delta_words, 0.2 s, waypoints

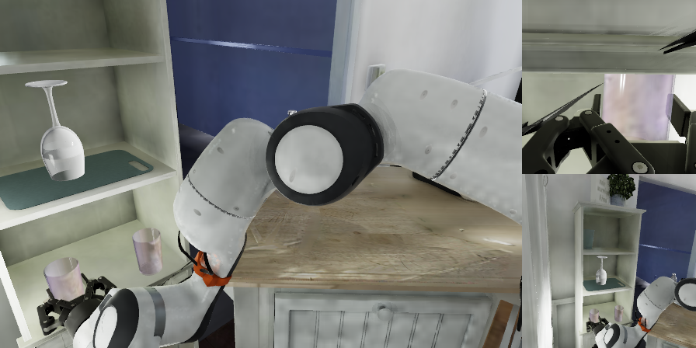R -411 515 582, -70 0 72, -72 0 -70, 64. Camera 496, 0 40 92, 100 0 0

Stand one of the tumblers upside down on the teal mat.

R left 1 up 3 away 1 tipaway 0 close 41
